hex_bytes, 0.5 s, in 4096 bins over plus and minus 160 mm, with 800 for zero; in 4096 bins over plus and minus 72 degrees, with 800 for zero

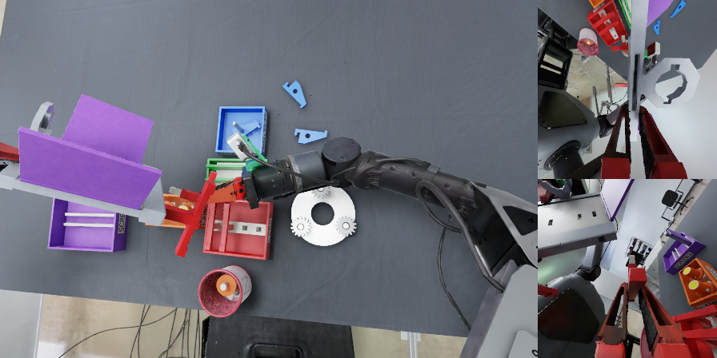R -193 466 35, -95 -19 -25, -27 91 33, 12. L -295 235 50, 66 72 -19, 47 -21 86, 12. Camera 676, -19 97 13, 98 19 0

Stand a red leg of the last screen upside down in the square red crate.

74980E7D45E87179BCFFF800800800800800800FFF
